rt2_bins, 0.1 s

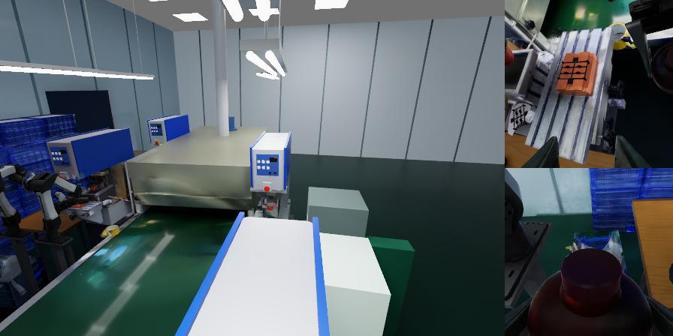R 179 4 289, -17 92 -35, 99 14 -9, 69. L 233 137 410, 43 -69 -59, -90 -23 -38, 37. Camera -1129 -1723 1119, 93 19 -31, 20 -98 0

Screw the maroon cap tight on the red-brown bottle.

0 127 125 133 138 127 118 112 124 134 134 129 119 140 161
